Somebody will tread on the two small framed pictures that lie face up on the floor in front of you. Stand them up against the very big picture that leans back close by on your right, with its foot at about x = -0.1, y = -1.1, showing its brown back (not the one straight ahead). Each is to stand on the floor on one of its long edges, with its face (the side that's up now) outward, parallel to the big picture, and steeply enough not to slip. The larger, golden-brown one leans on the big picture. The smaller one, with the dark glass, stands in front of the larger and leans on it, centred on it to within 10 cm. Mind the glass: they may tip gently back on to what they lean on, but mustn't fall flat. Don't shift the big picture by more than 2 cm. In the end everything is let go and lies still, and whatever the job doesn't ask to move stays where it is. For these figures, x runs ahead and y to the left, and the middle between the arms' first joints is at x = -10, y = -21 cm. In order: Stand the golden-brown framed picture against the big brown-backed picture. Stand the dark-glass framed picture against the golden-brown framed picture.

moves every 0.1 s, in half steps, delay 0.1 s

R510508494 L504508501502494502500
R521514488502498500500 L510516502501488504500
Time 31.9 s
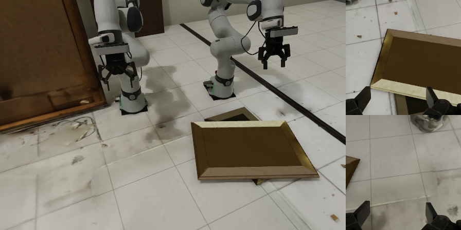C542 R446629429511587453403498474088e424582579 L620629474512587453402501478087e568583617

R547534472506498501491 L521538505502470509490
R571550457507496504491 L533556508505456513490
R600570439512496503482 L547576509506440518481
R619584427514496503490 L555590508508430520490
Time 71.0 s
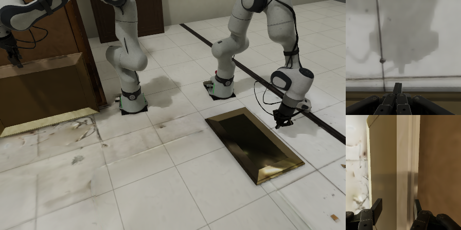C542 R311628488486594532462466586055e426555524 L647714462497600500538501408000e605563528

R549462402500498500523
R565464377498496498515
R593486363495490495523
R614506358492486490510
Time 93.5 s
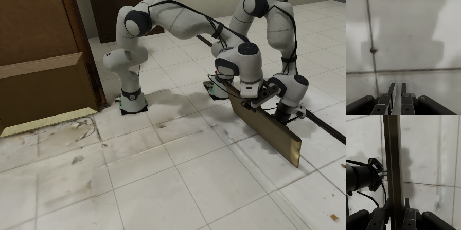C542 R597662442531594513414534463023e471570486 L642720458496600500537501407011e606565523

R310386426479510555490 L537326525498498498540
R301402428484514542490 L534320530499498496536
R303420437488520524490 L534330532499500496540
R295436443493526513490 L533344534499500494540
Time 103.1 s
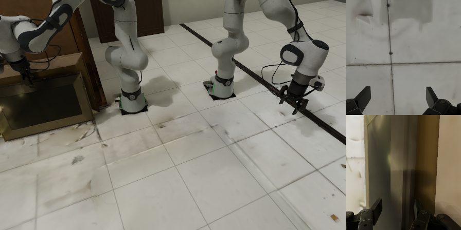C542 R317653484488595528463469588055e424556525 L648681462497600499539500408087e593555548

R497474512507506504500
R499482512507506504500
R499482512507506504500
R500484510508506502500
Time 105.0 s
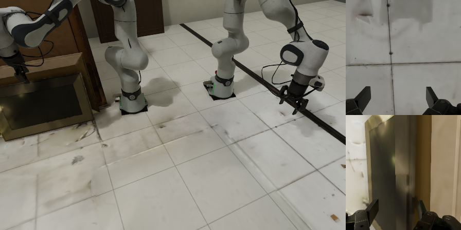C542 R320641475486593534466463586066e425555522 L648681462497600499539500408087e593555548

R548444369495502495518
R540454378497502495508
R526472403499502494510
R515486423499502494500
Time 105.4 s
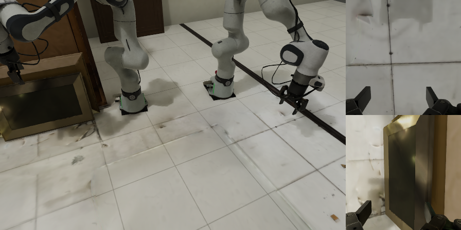C542 R328630458485593532466464587085e425555519 L648681462497600499539500408087e593555548

R507500450499502494500
R501506467497502493500
R501510478497504493500
R502510480497502493500
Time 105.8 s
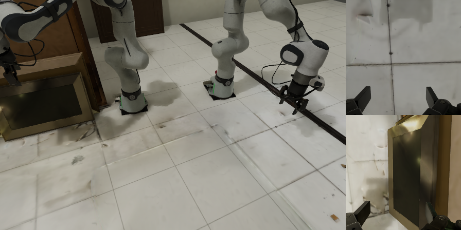C542 R329628452484593534466463587088e424556514 L648681462497600499539500408087e593555548

R504510480497502493500
R502510480495502493500
R500510484
R498506491
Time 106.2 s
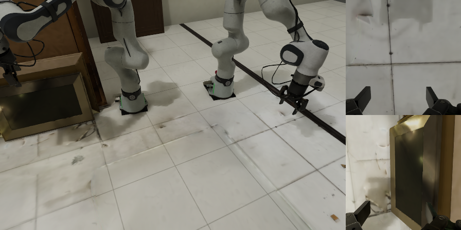C542 R330629451487594532466465588088e424556513 L648681462497600499539500408087e593555548

R497504495
hold
hold
hold
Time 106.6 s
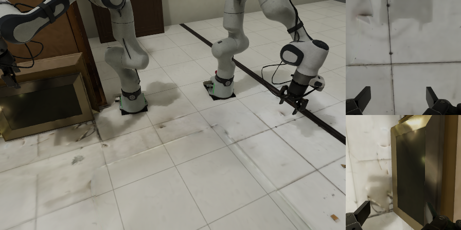C542 R329630450488594532467465588088e423556512 L648681462497600499539500408087e593555548

hold
hold
hold
hold
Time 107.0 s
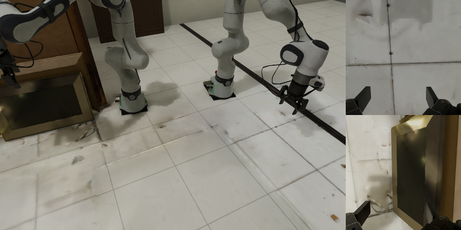C542 R329630450488594532466465588088e423556512 L648681462497600499539500408087e593555548

hold
hold
hold
hold
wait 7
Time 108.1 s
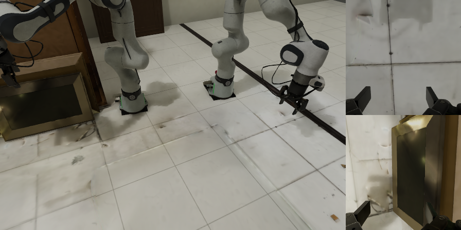C542 R330629450488594532466466588088e423556512 L648681462497600499539500408087e593555548

R502504502
hold
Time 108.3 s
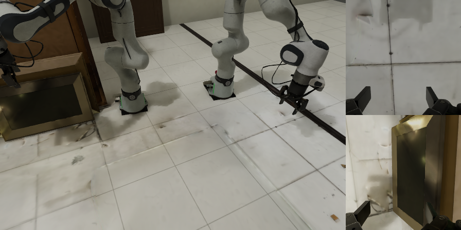C542 R330629450488594532466466588088e423556512 L648681462497600499539500408087e593555548

done
